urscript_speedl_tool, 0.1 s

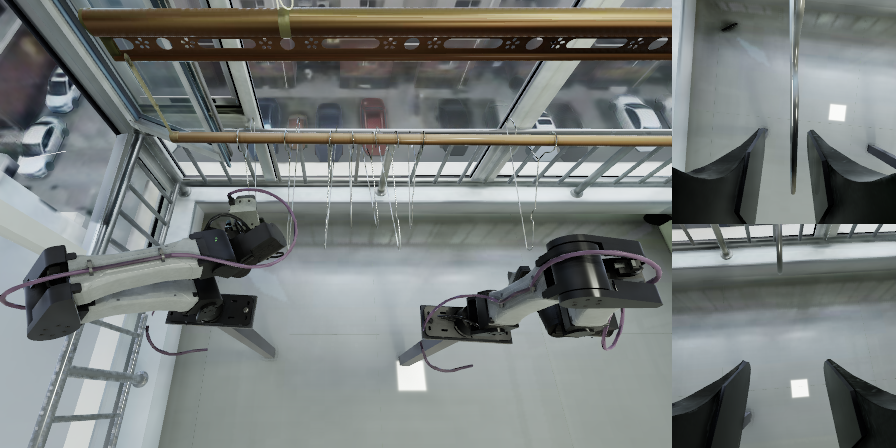R 491 859 294, 7 42 91, 100 -4 -5, 60. L -206 795 356, -7 68 73, 100 -1 9, 34. Camera 857, 0 89 46, 100 0 0

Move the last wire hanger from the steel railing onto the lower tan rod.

speedl(in_tool([0.000, 0.000, 0.000, 0.00, 0.00, 0.00]), a=5) # right
rq_move(76) # right
speedl(in_tool([-0.002, 0.006, -0.185, 0.02, -0.38, -0.01]), a=5) # left
rq_move(112) # left
